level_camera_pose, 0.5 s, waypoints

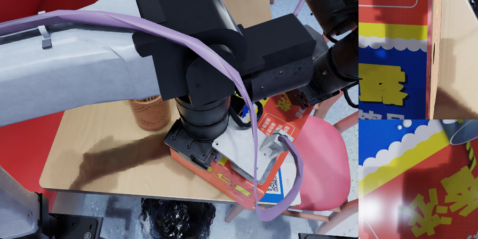R 197 391 281, -14 94 30, 91 0 41, 0. L 28 365 174, 9 99 12, -56 15 -82, 38. Camera 581, -4 86 51, 100 5 0
R549598320486594530591500541000 L507591293509599512444515418038

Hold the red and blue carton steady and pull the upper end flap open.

L508597292507599511442513420037
